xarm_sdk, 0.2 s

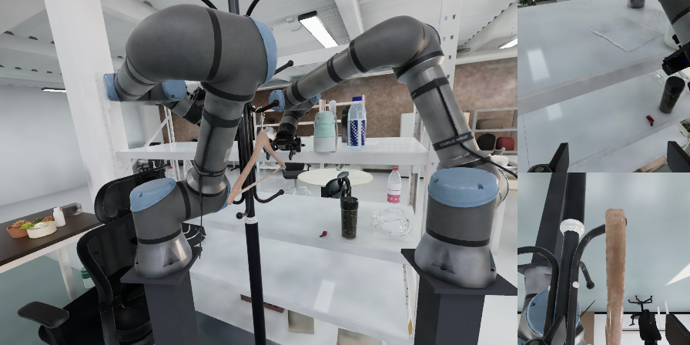R 331 53 438, -77 21 -60, -27 -96 0, 88. L 423 295 550, 58 -57 -59, -70 -71 0, 87. Camera -565 -1 588, 97 14 -21, 13 -99 -7
right.set_servo_cartesian([330.6, 53.0, 438.4, 179.7, 53.2, -15.9])
right.set_gripper_position(849)
left.set_servo_cartesian([423.0, 294.7, 549.6, -179.7, -54.1, -44.7])
left.set_gripper_position(845)

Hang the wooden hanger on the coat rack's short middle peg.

right.set_servo_cartesian([369.8, 41.3, 463.9, 179.8, 53.3, -16.0])
right.set_gripper_position(850)
left.set_servo_cartesian([423.0, 294.7, 549.7, -179.7, -54.1, -44.7])
left.set_gripper_position(849)
